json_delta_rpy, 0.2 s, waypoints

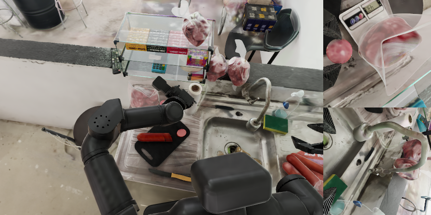R 270 -444 245, 74 30 -60, 38 -93 1, 95. L 544 54 126, 44 19 -88, 66 -73 17, 47. Camera 36 147 977, 50 -7 -86, -15 -99 0

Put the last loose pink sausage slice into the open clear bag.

{"left": {"position": {"x": 13.7, "y": 18.4, "z": 39.9}, "rotation": {"roll": 0.1, "pitch": -4.8, "yaw": 11.4}, "grip": 0.47}}
